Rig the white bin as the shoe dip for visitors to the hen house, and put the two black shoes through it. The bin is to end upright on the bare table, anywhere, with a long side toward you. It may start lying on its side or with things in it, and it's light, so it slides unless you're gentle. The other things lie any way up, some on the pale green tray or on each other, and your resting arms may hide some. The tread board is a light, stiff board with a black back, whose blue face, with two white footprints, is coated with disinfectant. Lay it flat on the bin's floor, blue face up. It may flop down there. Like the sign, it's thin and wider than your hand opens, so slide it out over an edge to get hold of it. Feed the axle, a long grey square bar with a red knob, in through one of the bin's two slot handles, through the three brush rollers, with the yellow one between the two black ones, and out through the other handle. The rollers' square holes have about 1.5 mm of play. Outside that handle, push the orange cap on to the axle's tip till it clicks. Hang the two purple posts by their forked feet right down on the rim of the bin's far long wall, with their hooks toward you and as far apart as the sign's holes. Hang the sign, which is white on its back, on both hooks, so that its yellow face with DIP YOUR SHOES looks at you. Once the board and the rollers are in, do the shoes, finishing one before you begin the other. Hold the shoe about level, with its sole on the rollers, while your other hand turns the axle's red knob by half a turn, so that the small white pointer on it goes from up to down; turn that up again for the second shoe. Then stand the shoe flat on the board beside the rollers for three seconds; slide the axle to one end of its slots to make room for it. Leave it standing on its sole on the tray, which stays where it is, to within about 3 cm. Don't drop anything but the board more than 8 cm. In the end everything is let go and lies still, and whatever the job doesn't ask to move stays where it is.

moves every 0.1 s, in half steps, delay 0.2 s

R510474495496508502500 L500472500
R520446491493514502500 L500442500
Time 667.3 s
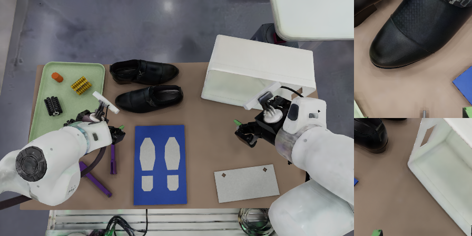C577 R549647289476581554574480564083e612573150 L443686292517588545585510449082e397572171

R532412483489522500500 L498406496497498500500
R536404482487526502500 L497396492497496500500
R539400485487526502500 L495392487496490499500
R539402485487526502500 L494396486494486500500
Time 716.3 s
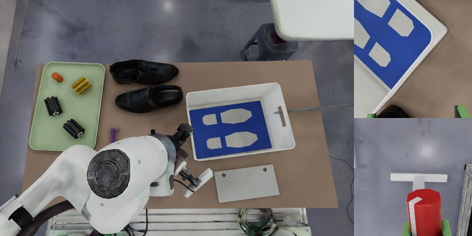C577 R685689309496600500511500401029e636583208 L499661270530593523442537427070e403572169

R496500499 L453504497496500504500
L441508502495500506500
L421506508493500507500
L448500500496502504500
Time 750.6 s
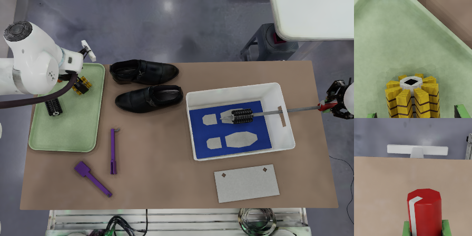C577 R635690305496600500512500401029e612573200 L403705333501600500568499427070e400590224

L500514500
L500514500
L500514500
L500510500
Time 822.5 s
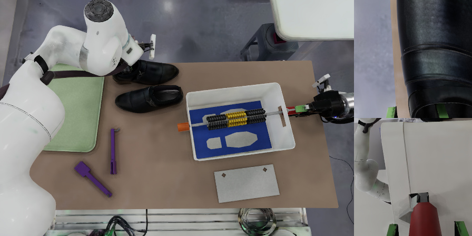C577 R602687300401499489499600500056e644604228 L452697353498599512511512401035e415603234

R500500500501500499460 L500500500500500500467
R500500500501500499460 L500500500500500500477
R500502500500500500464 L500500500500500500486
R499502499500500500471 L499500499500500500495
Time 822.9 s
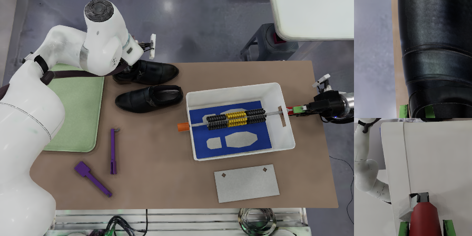C577 R602687300401500489500600500033e644604228 L452697353498599512511512401009e415603234

R499502499500500500471 L499500499
R499502499500500500471 L499500499
hold
L500500500
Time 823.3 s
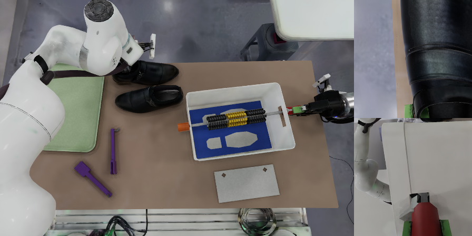C577 R602687300401499489500600500029e644604228 L451697353498599512511513401004e415603234

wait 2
L501470499
L503440497
L504444498
L520450491
L532460486
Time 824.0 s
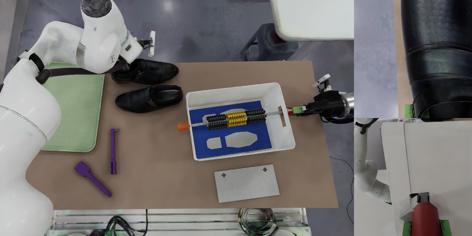C577 R602687300401499489499600500029e644604228 L451688352497599512511513401004e416601232

L542438482
L525448485
L525460485
L535464483
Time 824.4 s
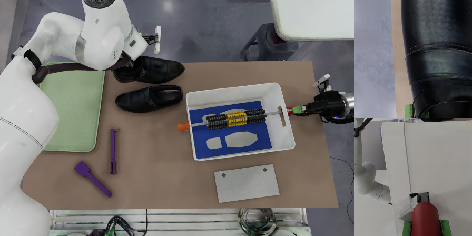C577 R602687300401499489499600500029e644604228 L458681349497599512511513401004e417598230

L549444475
L532452481
L528462485
L536464485
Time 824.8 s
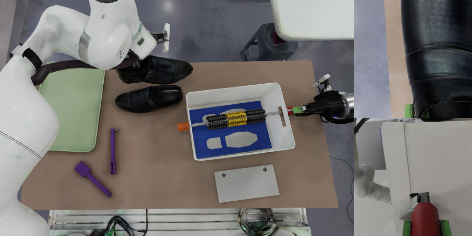C577 R602687300401499489499600500029e644604228 L465672344498599512511512401004e418596227

L552448474500502500496
L535458481
L531470482
L542476479
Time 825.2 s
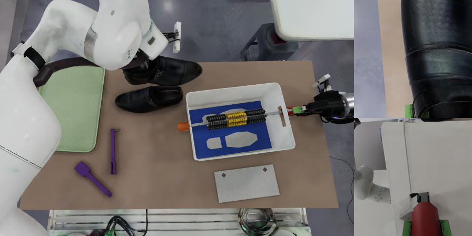C577 R602687300401499489499600500029e644604228 L474664339497599512510512401004e421594224

L563466466
L542470476
L535482481
L545490479
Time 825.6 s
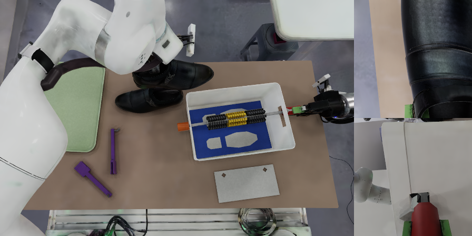C577 R602687300401499489499600500029e644604228 L483659333497599512510512401004e423594222

L568488465
L547488476
L538492480
L543494478
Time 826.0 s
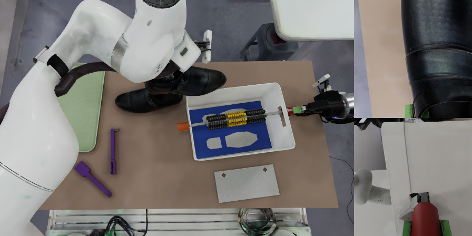C577 R602687300401499489499600500029e644604228 L494658327497599512510512401004e426594221

L568494463
L547494476
L539496482
L545494479500502500496
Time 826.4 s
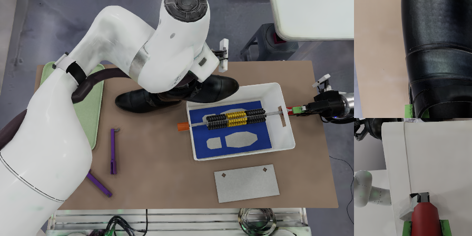C577 R602687300401499489499600500029e644604228 L504658321497599512510512401004e430595219

L567494464
L547494476
L541494483
L546494477
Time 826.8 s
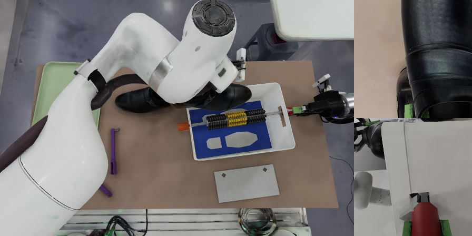C577 R602687300401499489499600500029e644604228 L513658315497599512508512401004e434596219

L568494463
L547494476
L539494485
L545492479
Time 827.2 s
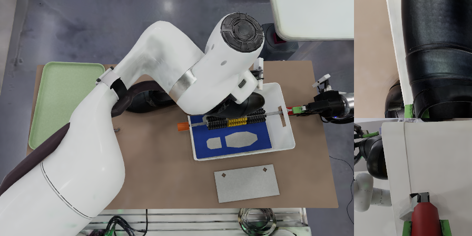C577 R602687300401499489499600500029e644604228 L523658309497599512508512401004e438599218

L564494464
L540496480
L522504494
L518508495
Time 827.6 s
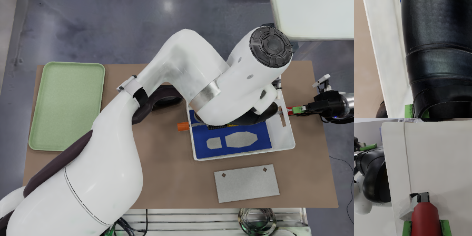C577 R602687300401499489499600500029e644604228 L534658303497599512508512401004e444603218

L526506486
L517512494
L502516507
L500520506
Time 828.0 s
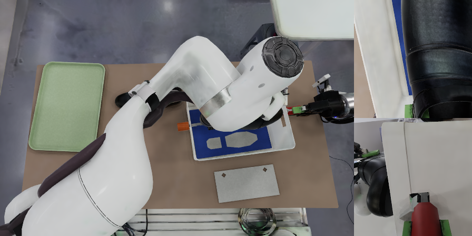C577 R602687300401499489499600500029e644604228 L537661301497599512508512401004e446605218

L506508500
L503502500
L500502503
L500510503
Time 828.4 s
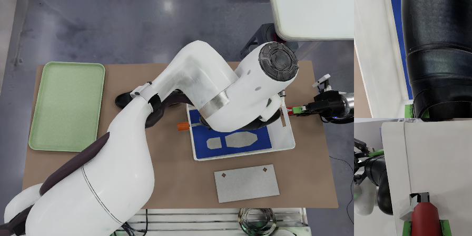C577 R602687300401499489499600500029e644604228 L537664301497599512508512401004e446605218

L501512501
L501510501
L501508501
L503506503
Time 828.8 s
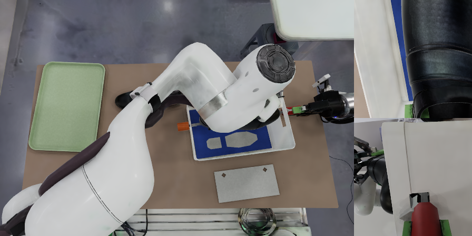C577 R602687300401499489499600500029e644604228 L537666301497599512508512401004e445605218

L503506503
L503506503
L503506503
L503506503
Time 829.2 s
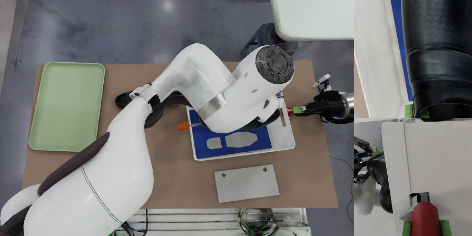C577 R602687300401499489499600500029e644604228 L537667301497599512508512401004e445604218

L503504503
L503504500
L503504500
L503504500
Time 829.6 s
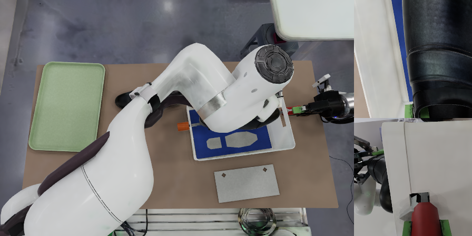C577 R602687300401499489499600500029e644604228 L537667302497599512509512401004e445605218

L503504500
L503504500
L503504500
L503502500
L503502500
L503504500
R500502500545500504490 L503504500
R500502500589500510490 L503502500
R500502500602500511490 L501504499
R500502503601500513490
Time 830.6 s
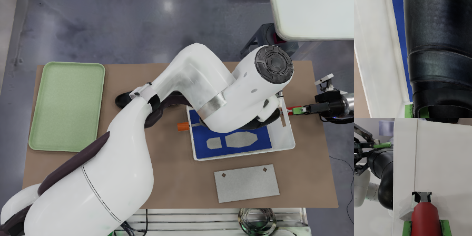C577 R602687299401499488495594533029e645604228 L537667301497599512509512401004e445605218

R500502503602500511490 L499504504
R500500506602502514490 L497504506
R500500506602502514490 L496504507
R500498506602502514490 L496504507
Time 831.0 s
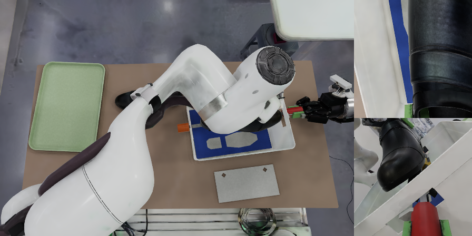C577 R602688299401499487488544589029e648605226 L538667301498599512509512401004e445605218

R502498504557500507490 L496502507
R503496506513500501490 L496502507
R503494506 L496500507
R503494506 L497500506
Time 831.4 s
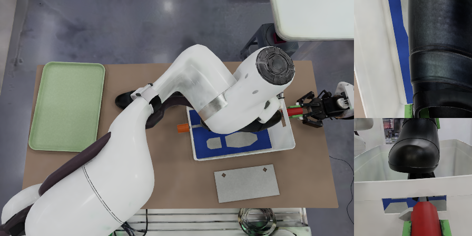C577 R602688299401499487487500599029e650606224 L538667301498599512509512401004e445605218

R503494503 L497500503
R503494503
R503496503
R503496503
R503496503
R503496503
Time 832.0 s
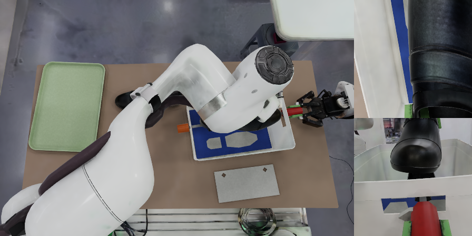C577 R602688299401499487487500599029e650606225 L538667301498599512509512401004e445605218

R504496501
R503496500
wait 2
R503498500494502500515
R503498500492502500515
R501500501452500493515
R497504497409498486509
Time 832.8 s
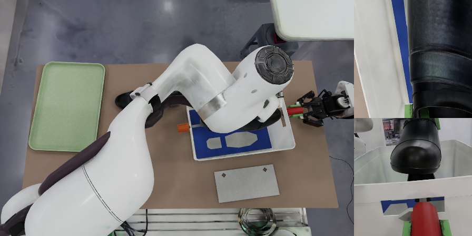C577 R603687300401498488488502599032e650606225 L537667302497599512509512401004e445605218

R489506500398496483500
R490504499399498485500
R494506497399498485500
R494506497399498485500
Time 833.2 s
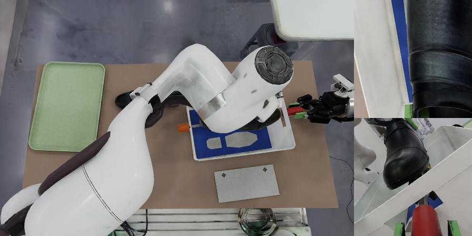C577 R603686300401499488491570571044e647605226 L537667302497599512509512401004e445605218

R491506497399498485500
R492504500399498485500
R496504499442498492500
R496506499489498498500
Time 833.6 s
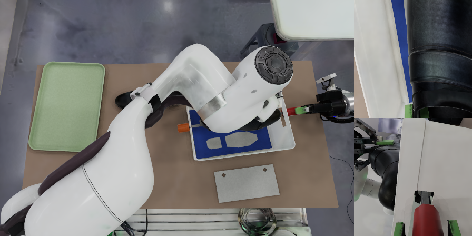C577 R603687300401499488499600502044e645605228 L537667302497599512509512401004e445605218

R494508497
R493510496
R493508496
R493508496
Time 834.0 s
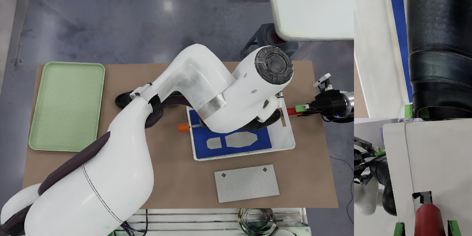C577 R603686300401499488500600497044e644604228 L537667301497599512509512401004e445605218

R496508499
R499504499
hold
hold
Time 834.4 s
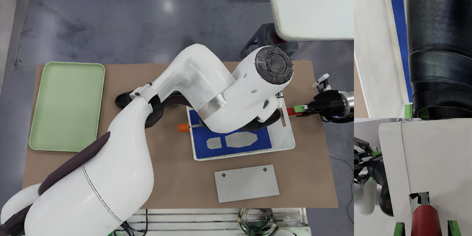C577 R602687300401500487500600497044e643604229 L537667301497599512509512401004e445605218

hold
R500502500500500500460
R500500500503500500460
R500500500510500501460
R500500500513500501468
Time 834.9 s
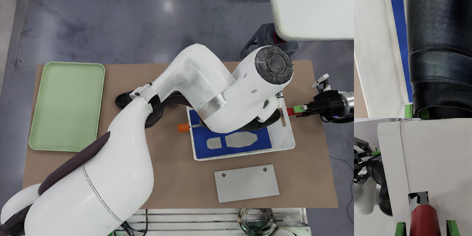C577 R602687300401500487500600498033e643604229 L537667301497599512509512401004e445605218

R500502500551500507471
R500502500589500510471
R500504500601500513471 L502502504
R499504501599502511490 L497504509
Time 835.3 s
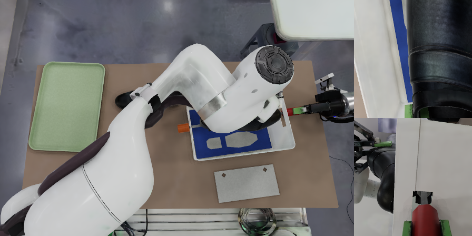C577 R602687300401499487495594535029e645605228 L538667300497599511509511401004e445605218

R499506501601502513490 L497504509
R500506503601502513490 L497504509
R499506504599502511490 L499502507
R499506504599502511490 L500502506
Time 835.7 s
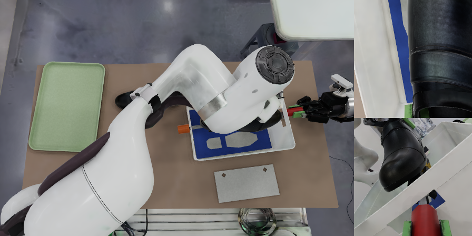C577 R603687299401499487488543590029e648605226 L538667301498599511509511401004e445605218

R499504504558502505490
R499502504513502501490
R499502504
R499502504
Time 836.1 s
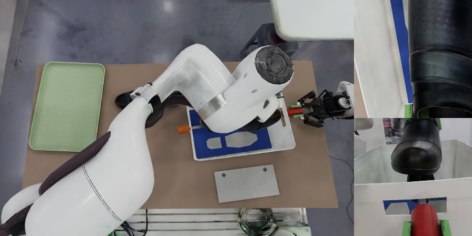C577 R603687299401500487487500599029e650606224 L538667301497599512509512401004e445605218

R499502504
R499502504
R499502504
R499502504
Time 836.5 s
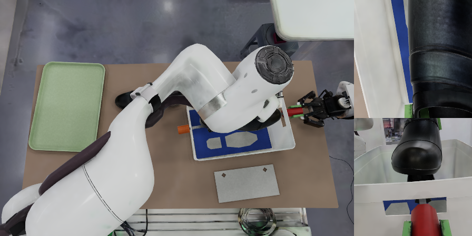C577 R603687299401500487487501599029e650606224 L538667302497599512509512401004e445605218

R499502504
R499502504
R500502503
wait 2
L500482497
L500466494
R499496501 L502464474
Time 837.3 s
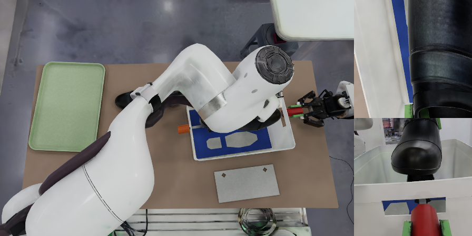C577 R602687299401500487487501599029e650606224 L538667302497599512509512401004e445605218

R501490499 L503474456
R499492504 L504490443500496500496
R499492507 L504496452
R500492508 L502496463
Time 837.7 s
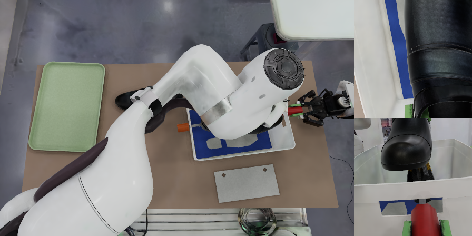C577 R602687300401501488488500599029e650606224 L539662295497599512510513401004e445601215

R500492508500500503490 L501496470
R502492507 L499494475500498497496
R500492503 L499494477
R501492501 L501494479
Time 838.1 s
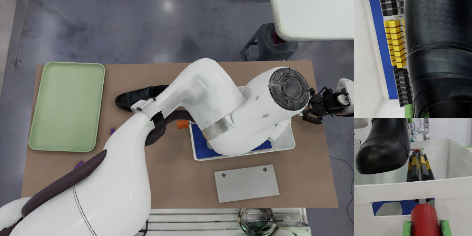C577 R602687303401501489489500599029e650606225 L539663289497599513511513401004e443597212

R501492501 L501494482
R501492501 L502494483
R500492503499500501490 L498492490
R500494503 L497492494
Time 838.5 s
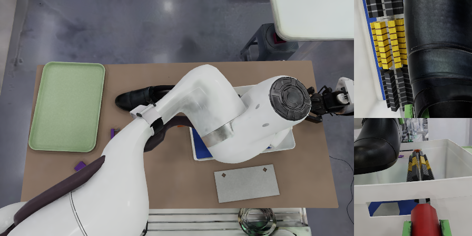C577 R602687304401501489489500599029e650607225 L540663286497599513511513401004e442595210

R501496501 L498494496
R501498499 L498494496
L498494496
L498494496
L498496496
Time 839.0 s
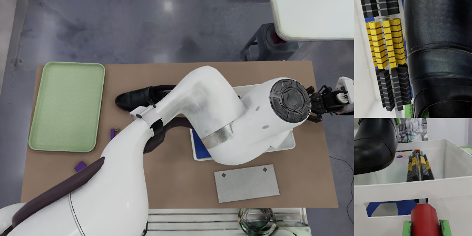C577 R602687304401501490490500599029e650607225 L540663285497599513511513401004e441595210

hold
hold
hold
hold
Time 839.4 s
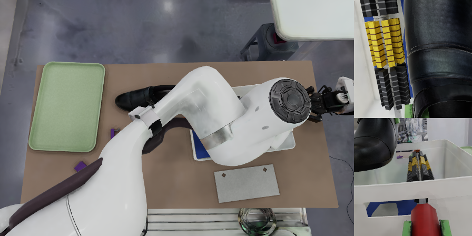C577 R602687304401500490490501599029e650607225 L540662285498599512511513401004e441594210

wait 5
R500494500501502501490
R499490499
R499490499500504500490
R499494499500506500490
R499498501500508500490
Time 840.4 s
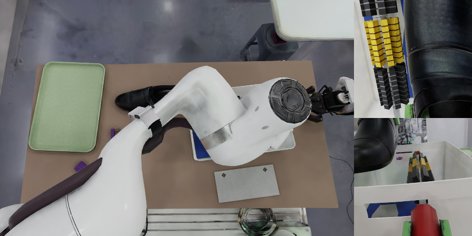C577 R602686304400500490490500600029e650607225 L540662285498599512511512401004e441594210

R499500504500508500490
R499500504501508499490
R499498504501508499490
R499502504501508499490
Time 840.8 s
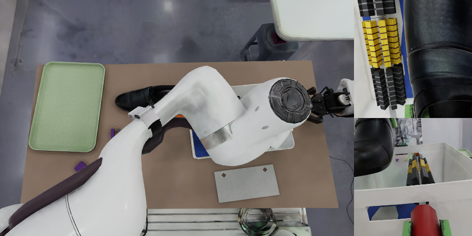C577 R602686304400499494494500600029e650605224 L540662285498599512511512401004e441594210

R499502504501508499490
R499504504
R499506504
R499506504
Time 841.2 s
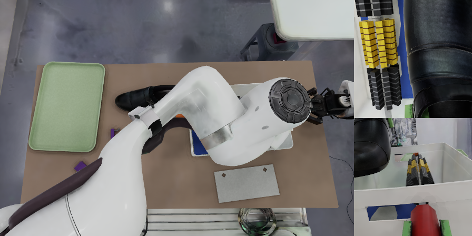C577 R602686304400499497497500600029e649604223 L540662285498599512511512401004e441594210

R500506506
R500506506
R500504506
R500504506
R500504506
R500504506
R499502504
hold
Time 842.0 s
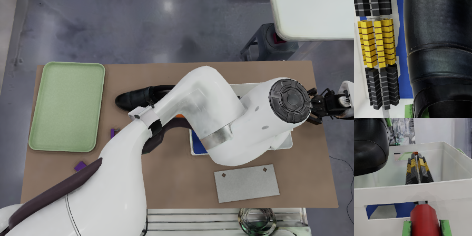C577 R602686304400500498498500600030e649603223 L540662285498599512511512401004e441594210

hold
hold
hold
hold
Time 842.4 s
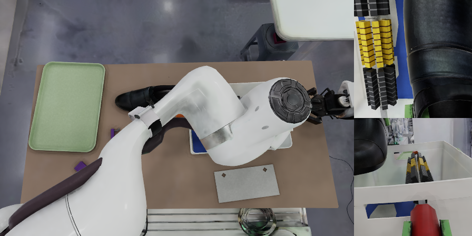C577 R602686304400500498498500600030e649603223 L540662285498599512511512401004e441594210

L495500517500504500496
L488500533500512500496
L491524530500510500496
L499550513
L508572497
L504572501
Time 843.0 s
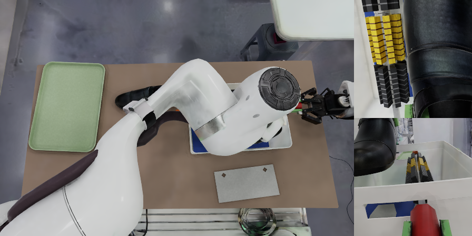C577 R602686305400500498498500600030e649603223 L537665289498599512506512401004e440595212

L499564504
L499560501
L500554500
L500546503
